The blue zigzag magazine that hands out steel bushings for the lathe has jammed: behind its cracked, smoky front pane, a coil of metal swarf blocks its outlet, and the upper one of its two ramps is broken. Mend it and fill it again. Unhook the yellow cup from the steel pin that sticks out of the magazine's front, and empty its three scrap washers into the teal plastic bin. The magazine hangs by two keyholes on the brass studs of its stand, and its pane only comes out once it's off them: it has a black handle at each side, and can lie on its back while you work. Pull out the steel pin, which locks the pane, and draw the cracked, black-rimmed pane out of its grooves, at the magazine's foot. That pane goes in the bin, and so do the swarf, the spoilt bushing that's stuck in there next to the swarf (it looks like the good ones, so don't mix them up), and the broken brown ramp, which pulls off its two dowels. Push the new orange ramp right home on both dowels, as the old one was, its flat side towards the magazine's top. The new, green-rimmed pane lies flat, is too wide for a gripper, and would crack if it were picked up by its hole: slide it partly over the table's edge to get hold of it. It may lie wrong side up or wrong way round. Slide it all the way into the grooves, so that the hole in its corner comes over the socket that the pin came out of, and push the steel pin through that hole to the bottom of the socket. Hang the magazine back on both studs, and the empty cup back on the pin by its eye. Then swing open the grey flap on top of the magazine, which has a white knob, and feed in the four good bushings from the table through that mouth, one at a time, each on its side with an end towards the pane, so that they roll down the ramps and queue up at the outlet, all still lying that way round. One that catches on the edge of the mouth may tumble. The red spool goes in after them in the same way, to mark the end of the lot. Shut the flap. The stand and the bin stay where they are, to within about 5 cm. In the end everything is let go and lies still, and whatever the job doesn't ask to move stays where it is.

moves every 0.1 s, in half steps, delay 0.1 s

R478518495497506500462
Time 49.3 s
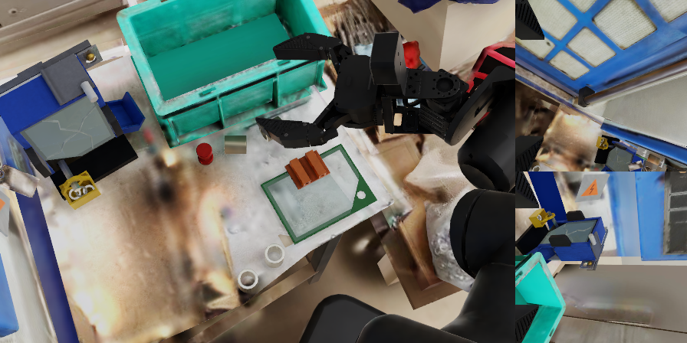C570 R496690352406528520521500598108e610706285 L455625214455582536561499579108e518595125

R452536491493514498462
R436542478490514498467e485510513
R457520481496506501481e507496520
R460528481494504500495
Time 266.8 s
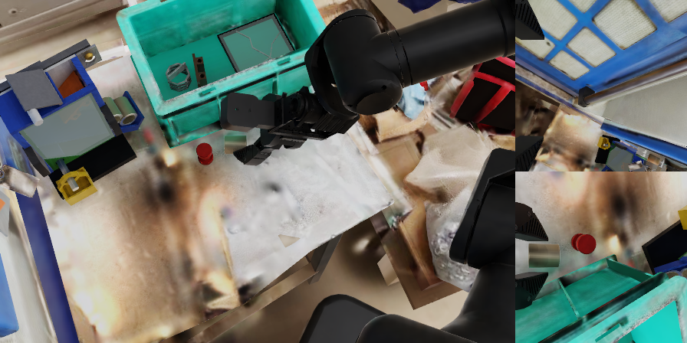C570 R491751356454588515499483598040e594657354 L455625214455582536561499579108e518595125

R477524504
R486516502
R492508499
R496502501500498500460
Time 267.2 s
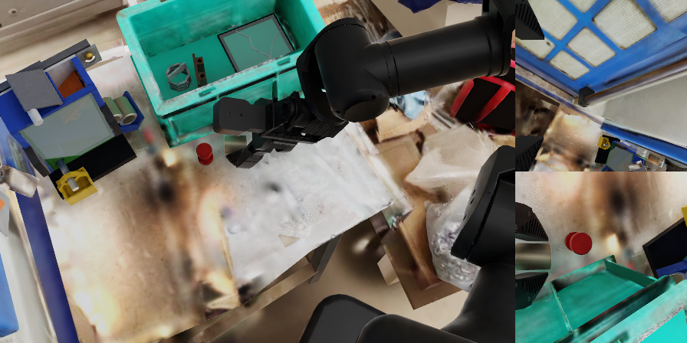C570 R487755357454587515499483599040e593666352 L455625214455582536561499579108e518595125

R499500498500498500460
R498500501502500499471
R500500500500500500472
R499500498500500500472
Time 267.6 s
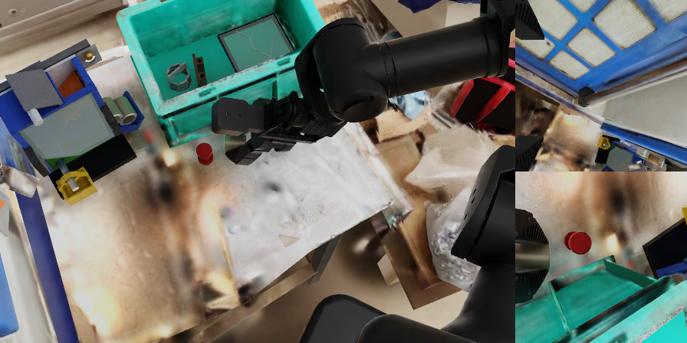C570 R487755357454587515499483598029e593666352 L455625214455582536561499579108e518595125

R501500502500500500472
R512458487
R523418472500504500490
R490410479499514498490
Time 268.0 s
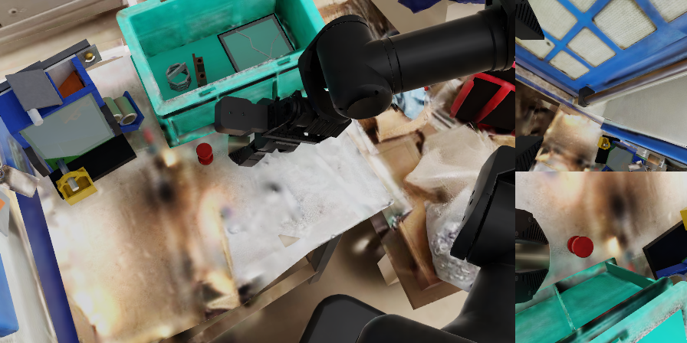C570 R489750355454588514500484599029e593664353 L455625214455582536561499579108e518595125

R476450484496510495490e476552497
R434438472489514502490
R415422481487526500490
R393416476486532502490
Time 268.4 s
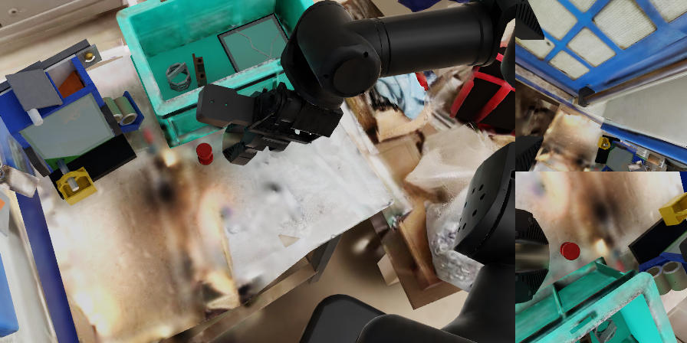C570 R483737350461591515515490598029e582668353 L455625214455582536561499579108e518595125

R392418479487532500490
R398422479486532499490
R403424483487532498490e393468505
R408424484489534499490e400454504
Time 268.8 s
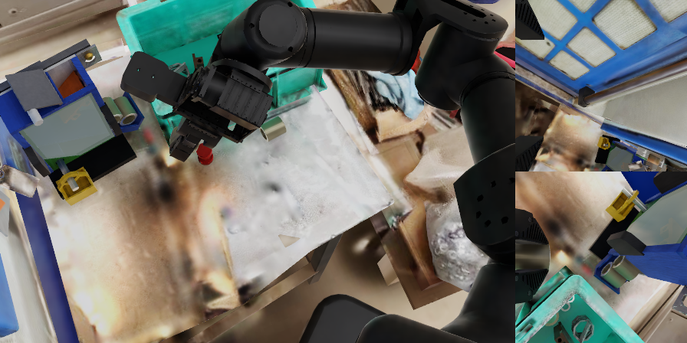C570 R464722345467594514538500592029e558673353 L455625214455582536561499579108e518595125

R415418493494534500490
R420416492496534501490
R429416497498536504490e440412507
R441414511507536505490
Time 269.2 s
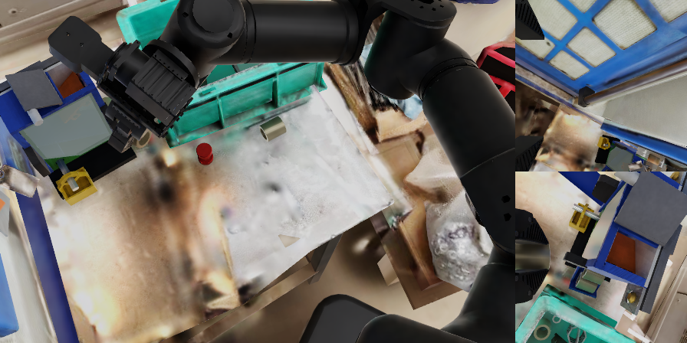C570 R448707344472594518561504579029e543662352 L455625214455582536561499579108e518595125

R454414521514534507490
R461418523515532508490
R462424530515530508490
R459430535515530508490
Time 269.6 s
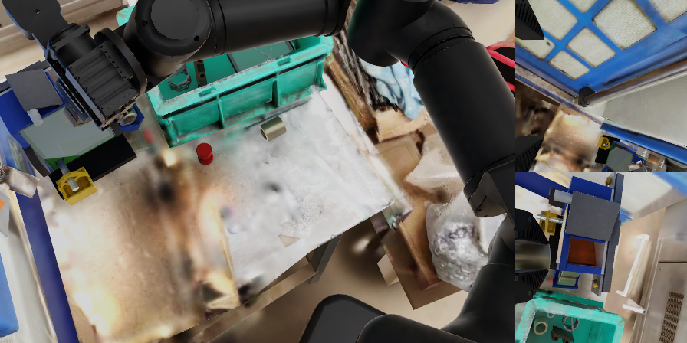C570 R440694347473591530577501564029e536647352 L455625214455582536561499579108e518595125

R462460538511518504490e472438482
R469488534506506500490e481456487
R478500532
R486498520
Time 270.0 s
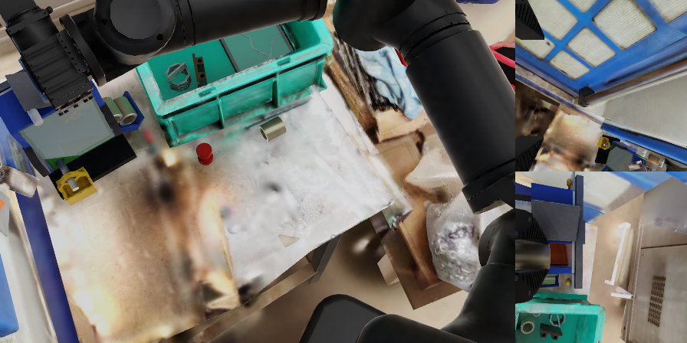C570 R433688354475589538583500556029e530637350 L455625214455582536561499579108e518595125

R488500513
R487500516e498472494
R487500516e498466494
R492496518
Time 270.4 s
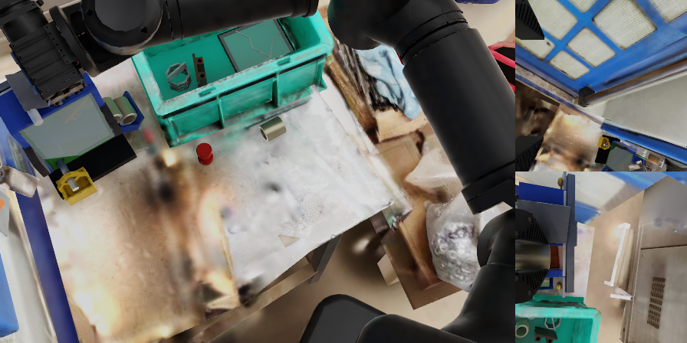C570 R430689357475589538583500556029e528634348 L455625214455582536561499579108e518595125

R490498513
R492500512
R492500512e498482494
R492500509e498478494
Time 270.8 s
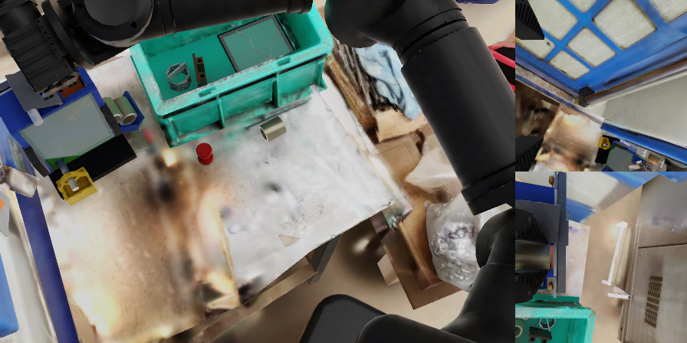C570 R429689359475589538583500556029e527632347 L455625214455582536561499579108e518595125

R497494508
R500494506
R500496503
hold
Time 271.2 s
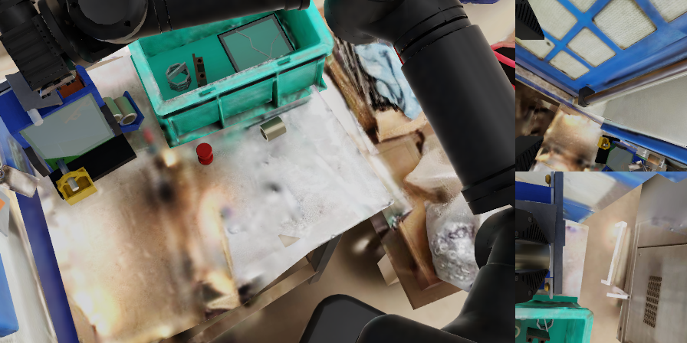C570 R428689360475589538583499555029e527630346 L455625214455582536561499579108e518595125

hold
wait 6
R500500500501500502514
R500500500501500502512
R502500499500500500510
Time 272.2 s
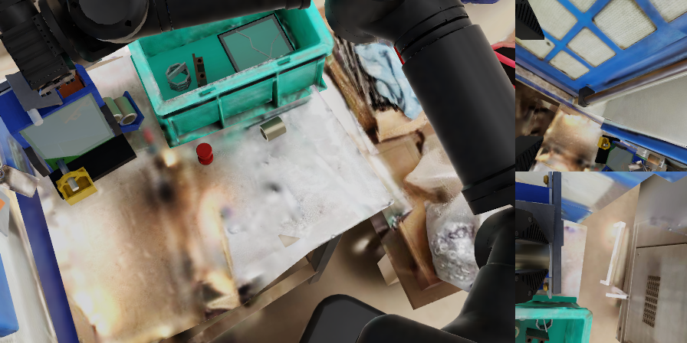C570 R428689360474588539584500555036e527629346 L455625214455582536561499579108e518595125

hold
hold
hold
hold
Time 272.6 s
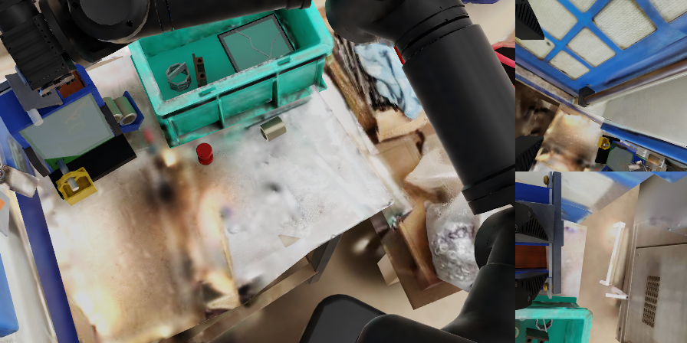C570 R428689360474589539584500555040e528629347 L455625214455582536561499579108e518595125

R523502480500500500514
R546500461500500500514
R555498450500498500511
R531498468500498500505
